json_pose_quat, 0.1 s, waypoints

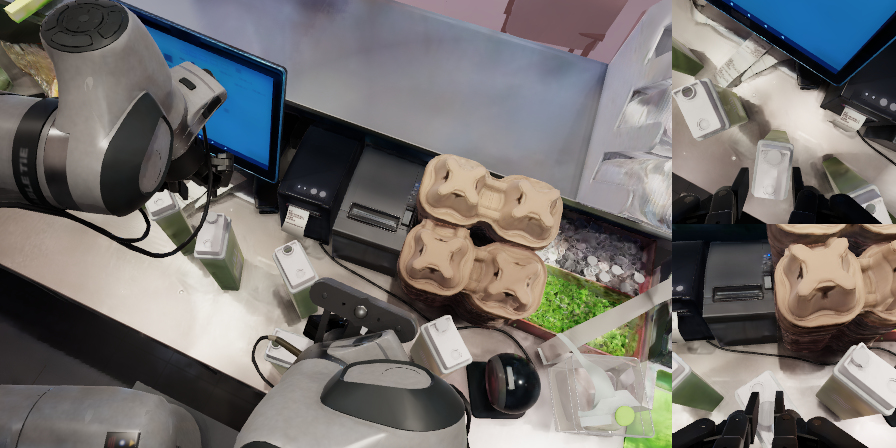R 277 59 245, 60 -1 -80, -2 -100 0, 17. L 354 366 291, 12 7 -99, 48 -88 0, 40. Camera 105 27 906, 41 18 -89, 41 -91 0
{"right": {"position": [0.277, 0.059, 0.245], "rotation": [0.004, 0.949, -0.008, 0.315], "gripper": 0.017}, "left": {"position": [0.354, 0.366, 0.291], "rotation": [0.017, -0.967, -0.245, -0.068], "gripper": 0.040}}

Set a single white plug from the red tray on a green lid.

{"right": {"position": [0.276, 0.064, 0.239], "rotation": [0.001, 0.951, -0.002, 0.308], "gripper": 0.000}, "left": {"position": [0.354, 0.365, 0.291], "rotation": [0.018, -0.968, -0.243, -0.065]}}
